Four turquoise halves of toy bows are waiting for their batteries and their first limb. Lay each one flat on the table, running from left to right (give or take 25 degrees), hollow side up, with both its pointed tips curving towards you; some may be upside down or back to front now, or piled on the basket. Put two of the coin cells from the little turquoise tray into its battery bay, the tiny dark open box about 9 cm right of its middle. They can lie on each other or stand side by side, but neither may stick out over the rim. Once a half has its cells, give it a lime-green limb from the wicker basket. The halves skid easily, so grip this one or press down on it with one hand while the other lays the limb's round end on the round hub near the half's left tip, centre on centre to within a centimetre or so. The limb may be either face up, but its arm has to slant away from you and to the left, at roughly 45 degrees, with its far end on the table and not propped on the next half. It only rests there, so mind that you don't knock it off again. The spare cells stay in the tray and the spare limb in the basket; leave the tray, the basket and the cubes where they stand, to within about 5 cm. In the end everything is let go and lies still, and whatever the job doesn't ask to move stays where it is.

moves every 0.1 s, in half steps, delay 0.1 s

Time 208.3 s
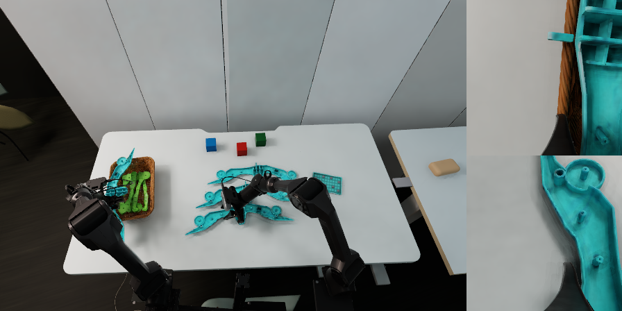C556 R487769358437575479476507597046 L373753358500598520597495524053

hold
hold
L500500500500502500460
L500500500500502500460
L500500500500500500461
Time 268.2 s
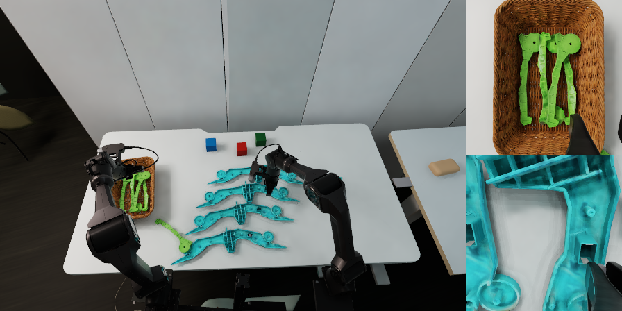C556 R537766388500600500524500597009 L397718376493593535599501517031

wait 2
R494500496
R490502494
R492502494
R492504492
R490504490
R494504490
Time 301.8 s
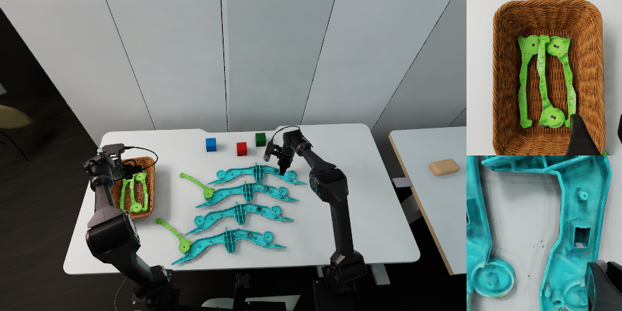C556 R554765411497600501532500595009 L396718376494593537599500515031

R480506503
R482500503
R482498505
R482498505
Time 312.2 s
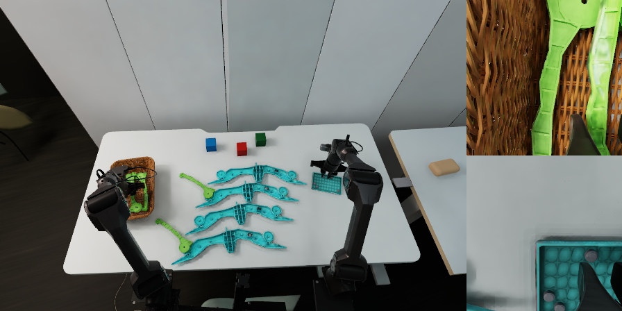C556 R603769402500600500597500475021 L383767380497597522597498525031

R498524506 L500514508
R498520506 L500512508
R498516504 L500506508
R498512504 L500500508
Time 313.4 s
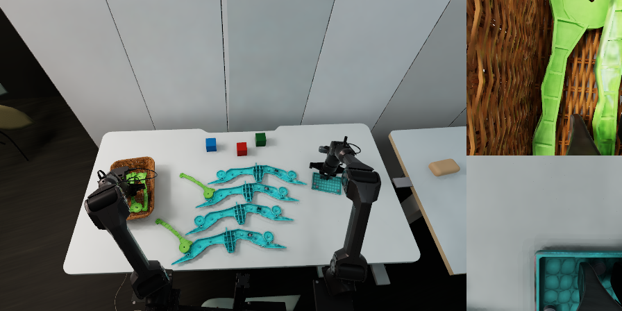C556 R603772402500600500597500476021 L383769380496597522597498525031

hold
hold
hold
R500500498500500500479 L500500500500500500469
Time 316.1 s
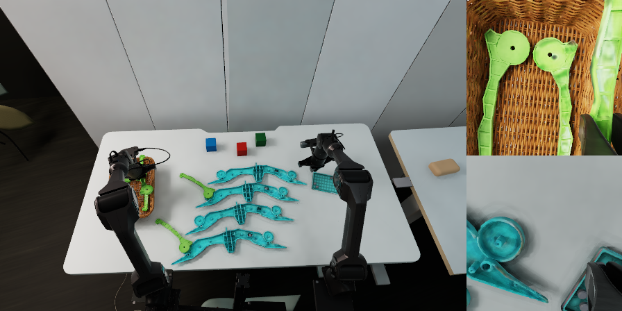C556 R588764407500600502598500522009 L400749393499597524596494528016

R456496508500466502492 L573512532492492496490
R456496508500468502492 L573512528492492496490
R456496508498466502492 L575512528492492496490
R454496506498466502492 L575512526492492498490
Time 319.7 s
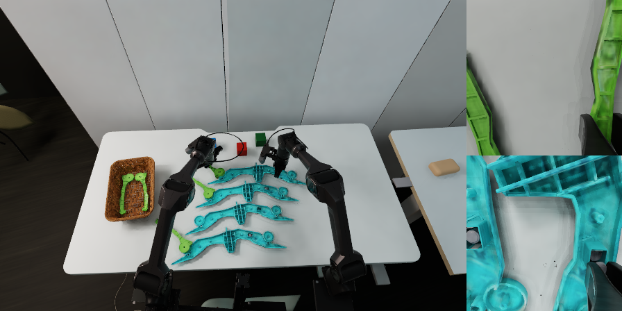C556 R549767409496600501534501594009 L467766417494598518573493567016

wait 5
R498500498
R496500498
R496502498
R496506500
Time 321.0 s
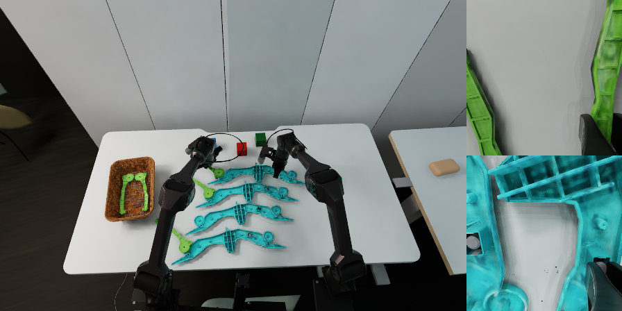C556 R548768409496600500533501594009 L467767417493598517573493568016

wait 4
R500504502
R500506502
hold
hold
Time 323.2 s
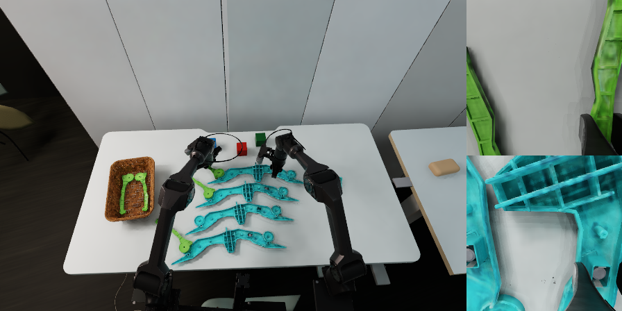C556 R546769410495600502533500594030 L466768417494598517572493569016

R498516496
R498516496
R498516496
R498516496
R498516496
R498516496
R498514498
R498514496 L500502500
R498514496 L500506500
R498514496 L500510500
R498514496 L500512502
R498514496 L498514500
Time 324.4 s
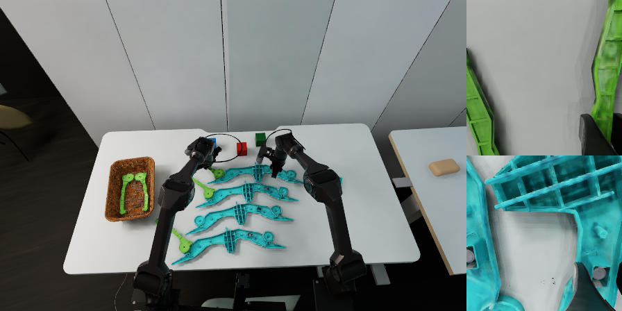C556 R546769411495600502533500594030 L466768417494598517572493569016

R498514496 L498514500
R498514496 L498516500
R498514496 L500500500
R498514496
R498514496
R498514496
R498514496 L498496502
R498514496 L494490504
R498514496 L494492504
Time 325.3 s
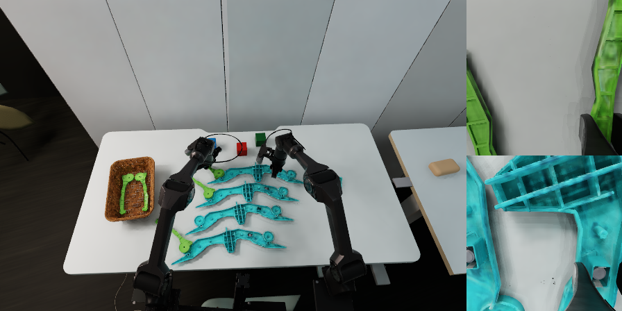C556 R546769411495600502533500594030 L466769417494598517572492569016

R498514496 L494492502
R498514496 L496496498
R498514496 L498496496
R498514496 L500498496
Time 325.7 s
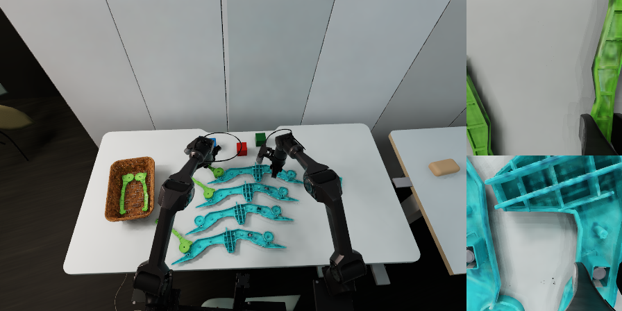C556 R546769411495600502533500594030 L466768418494598518571491570016

R498514496 L500498496
R498514496 L500496498
R498514496 L500496500
R498514496 L500498500
R498514496
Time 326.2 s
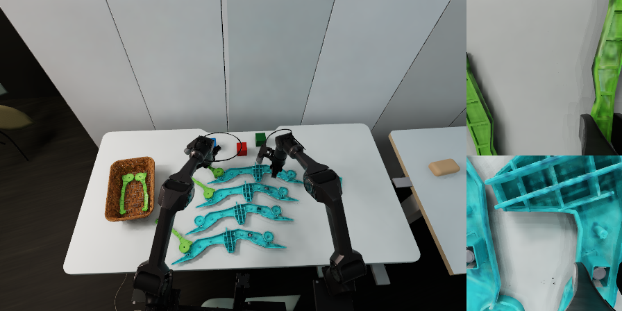C556 R546769411495600502533500594030 L466767418494598517571492570016

R498514496
R498514496
R498514496 L500504500500502502490
R498514496 L500508500
R500514496 L498512500
R498514496 L498514500
R498514496 L498514500
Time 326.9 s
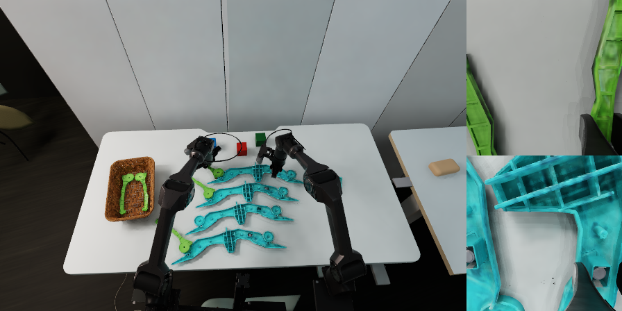C556 R546769411495600502533500594030 L466768418494598517572493569016

R498514496 L498516500
R498514496 L498516502
R498514496 L500520502
R498514496 L500524502
R498514496 L500500500
R498514496
R498514496
R498514496
R498514496 L500498500
R498514496 L500494500
R498514496 L504494502
R498514496 L506492504
R498514496 L506492504
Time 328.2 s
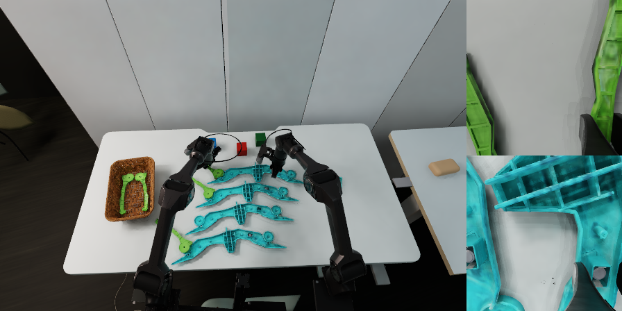C556 R546769411495600502533500594030 L466769418494598516572493569015

R498514496 L506492504
R498514496 L506496500
R498514496 L506498500
R498514496 L506498500
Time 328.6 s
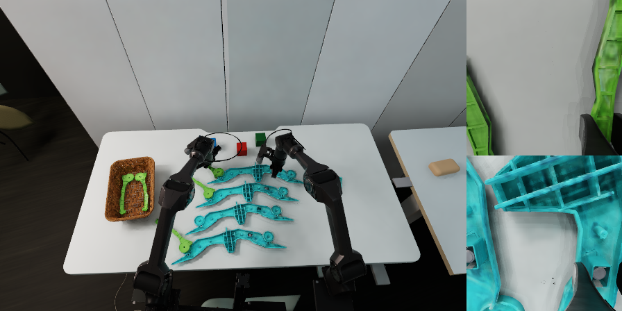C556 R546769411495600502533500594030 L466768418494598517572492569015

R498514496 L506496500
R498514496 L504496500
R498514496 L504496500
R498514496
R498514496
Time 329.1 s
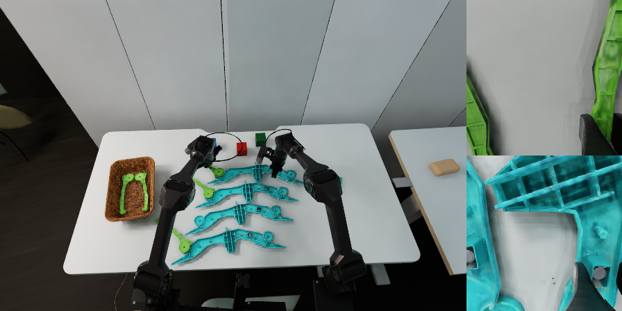C556 R546769411495600502533500594030 L466768418494598517572493569015

R498514496
R498514496
R498514496 L498504502
R498514496 L498508502
R498514496 L500512502
R498514496 L500512502
R498514496 L498512502
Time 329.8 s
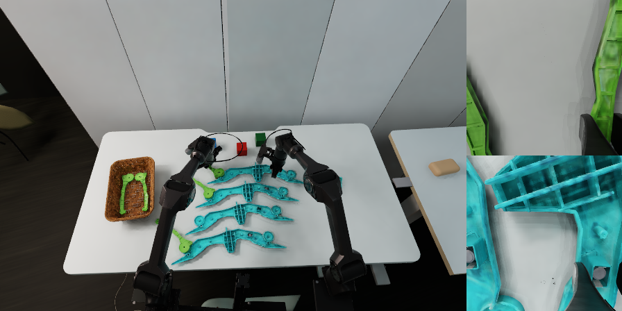C556 R546769411495600502533500594030 L466769418494598517572493569015

R498514496 L498514500
R498514496 L498518500
R498514496 L498520500
R500514496 L498524502
R498514496 L498528502
R498514496 L500500500
R498514496
R498514496
R498514496 L500504500
R498514496 L500504500500500500517
R498514496 L500504500500500500517
R498514496 L500504500500500500513
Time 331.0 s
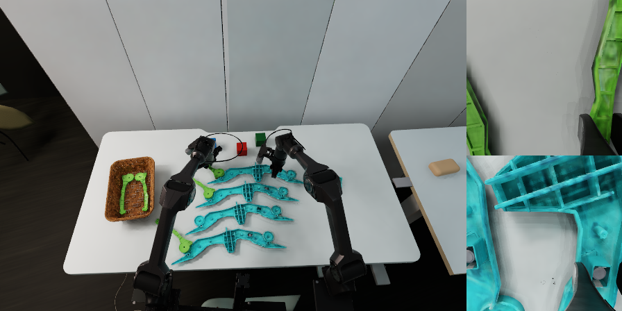C556 R546769411495600502533500594030 L466769418494598516572493569023

R498514496
R498514496 L500480500
R498514496 L500460498504502498500
R500494498500502502500 L488432495506506498500
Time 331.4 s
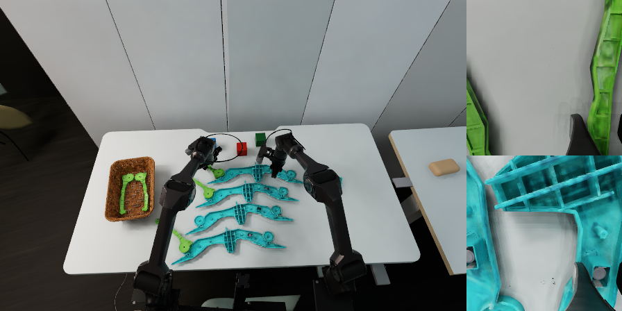C556 R546769411495600502533500594030 L466769418493598516572493569030

R500474498504502502500 L478406497508510496500
R518466495504502502489 L454410498508514498500
R534456494504502502489 L434426497506514498500
R550448494504502502494 L418442496504514498500
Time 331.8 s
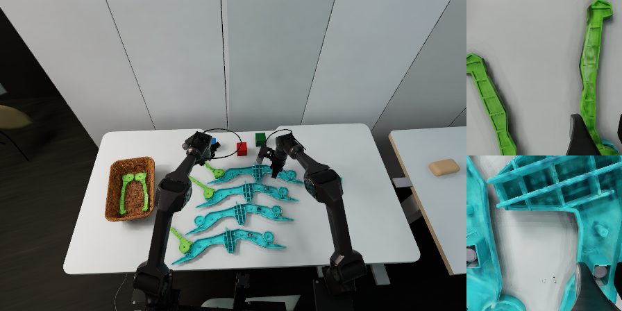C556 R546768410495600502534499594023 L463757417494598519576492564030

R568456497 L416450494504514498500
R580468498504498500500 L420448492504516498500
R586480496 L422446490506516498500
R560482497 L448460495506512498500
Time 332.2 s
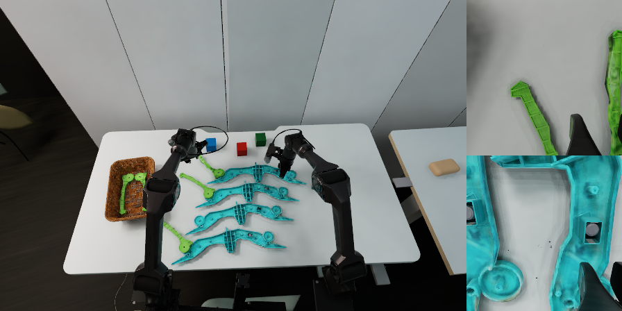C556 R556765408494600503534499594020 L450750415495598520581492558030

R560482497502496498500 L448460492506510498500
R566480495 L443458487506512498500
R578480492502494498500 L433452481506514500500
R562480495 L448462490506510498500
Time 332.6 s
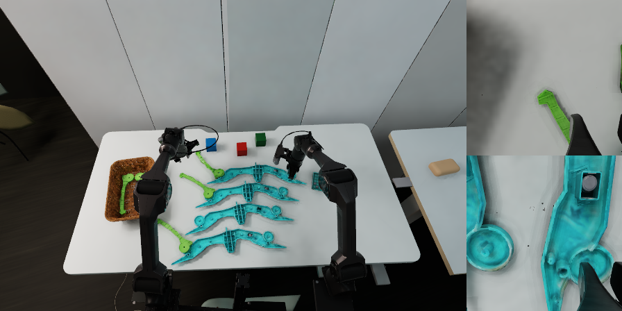C556 R565766407495600502533500594020 L440744413496598521585492552030

R562480493504496498500 L447462485508510500500
R567482489 L441460479508512500500
R577482484502496496500 L433454473508514500500
R563482489 L449462482508510500500
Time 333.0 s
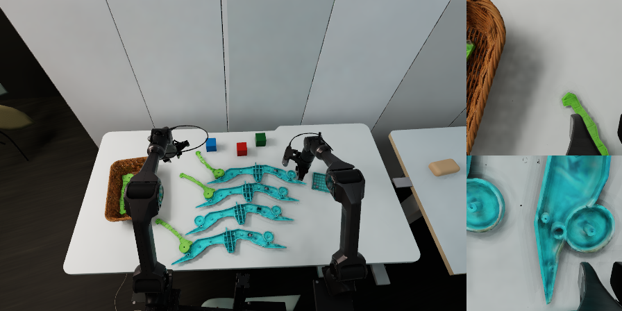C556 R574766405496600502532500595020 L431739409497597522588492547030

R563482487502496496500 L449462478508510500500
R567482481502494496500 L447462471508512500500
R577484476502492496500 L440458463508516502500
R563482483502496496500 L453466476508510500500
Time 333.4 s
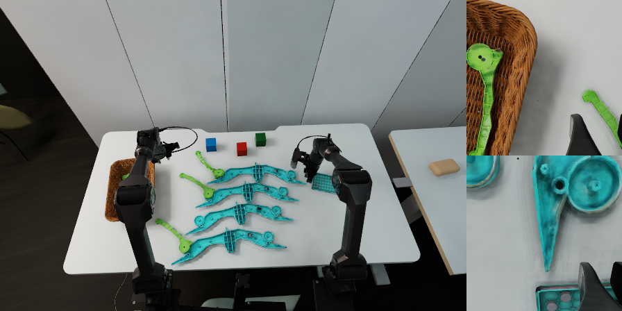C556 R583767402496600501531500595020 L422734404497597524591493541030

R563482481502496496500 L453466472508510502500
R565482475502494496500 L450464464510512502500
R576484468502492496500 L442460455510516504500
R561484477502494496500 L455466470510510502500
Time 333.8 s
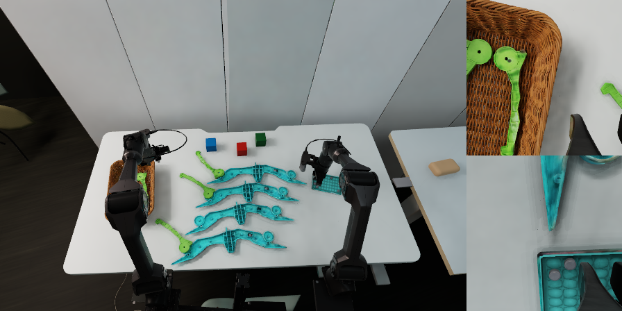C556 R592767399497600501530500596020 L414730398497597526594494534030

R559484475502494496500 L458468466510510504500
R559484471500494496500 L456468458510512504500
R568486463500494496500 L452464448510514506500
R555484473 L460470462510510504500
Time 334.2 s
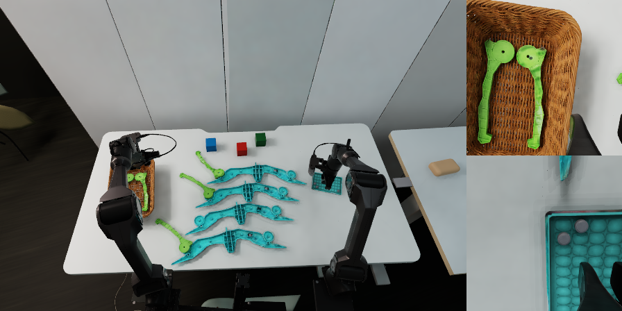C556 R601768395497600500528500596020 L406725391496596529596496528030

R549484474 L468472466510508504500
R545484478502494496500 L471476469510508504500
R545484478500494496500 L474478467508508504500
R541484480 L475478471508506504500
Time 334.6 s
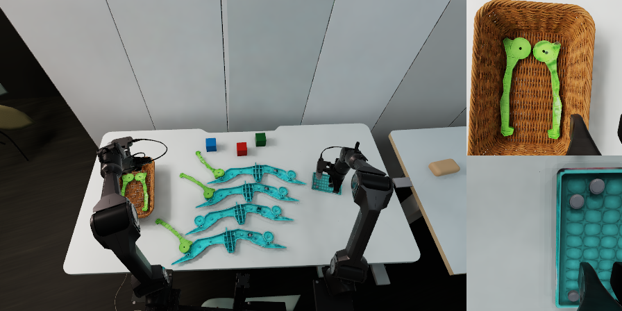C556 R607768391498600500527501596020 L401722384495595531598498522030

R535482482 L479480477508506502500
R527482485 L487484485508504502500
R525482485 L489486487508502502500
R523484487 L490488490508502500500
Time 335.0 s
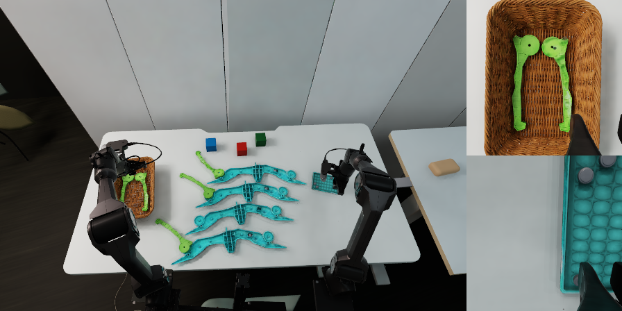C556 R611768389498600499526501596020 L398720380494594533598500518030

R525484487 L488486489506502500500
R525484487 L488486489506502500500
R525482487 L489486487506502502500
R521482487 L492488490
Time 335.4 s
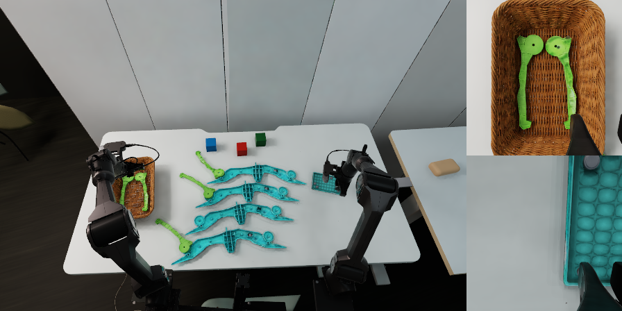C556 R614768387498600499526501597020 L396719378494594534599501517030

R516482491 L496490494
R512482493 L498492498
R510482494 L498492500
R510482494 L498492500506498498500
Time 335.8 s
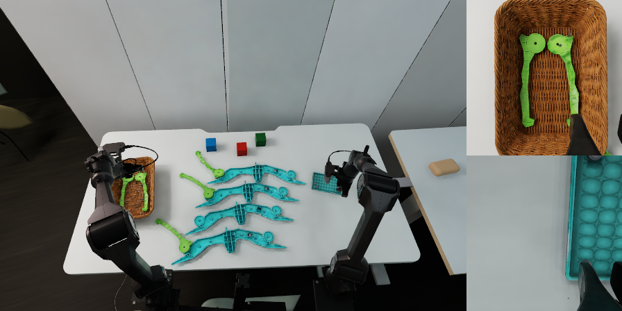C556 R615768387498600499526501597020 L396719377493594534599501516030

R510482494 L498492500506498498500
R508486496 L498494502
R506492496 L498496502
R502498496
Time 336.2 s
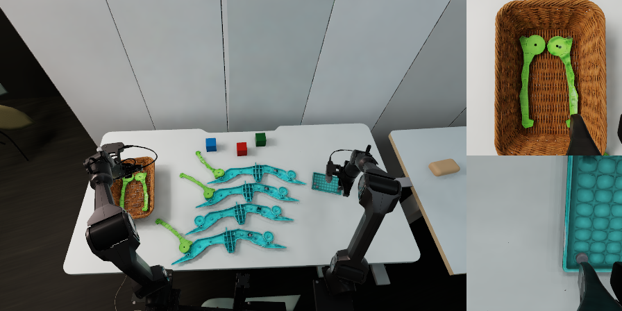C556 R616766387499600501525499597020 L396718377494593536599500516030

hold
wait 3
R498510498
R496518494498498500500
R496520494
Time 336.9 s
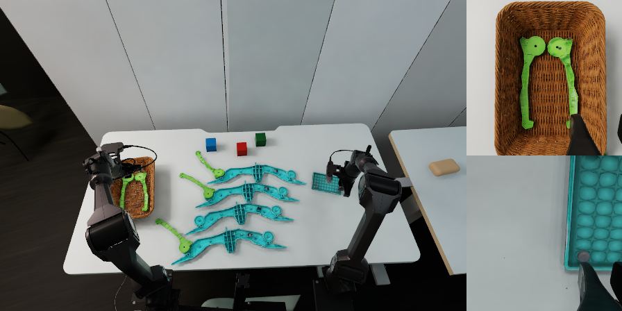C556 R616766386499600501525500597020 L395718377494593536599500516030

R496522496
R496526498
R494528500
R494530500
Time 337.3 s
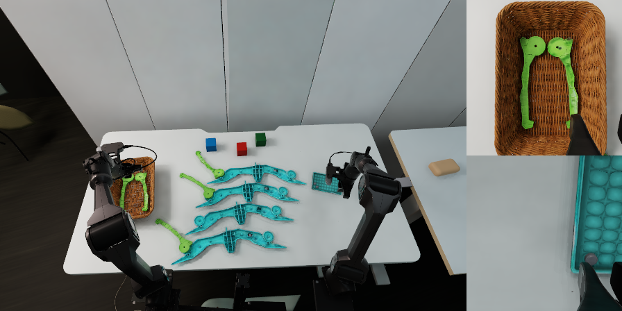C556 R616768385499600500525500597020 L395718377494593536599500517030

R496530500
R496524500
R496518500
R496514500
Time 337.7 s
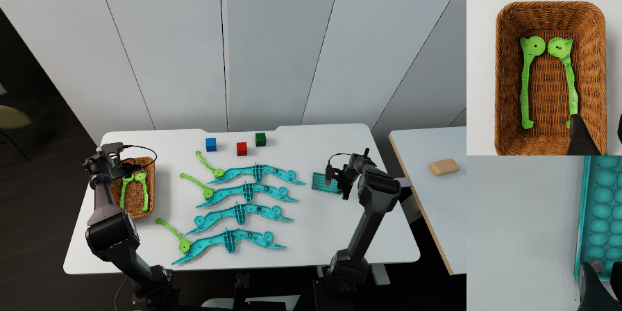C556 R616771385499600500525500597020 L395718377494593536599500517030

R496512500
R496512500
R496510500
R496506500
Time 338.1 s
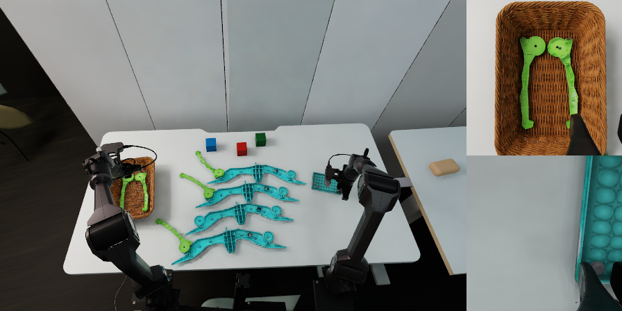C556 R616772385499600500525500597020 L395718377494593536599500517030

R498504500
hold
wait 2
R500502500500500498480
R500502500500500498480
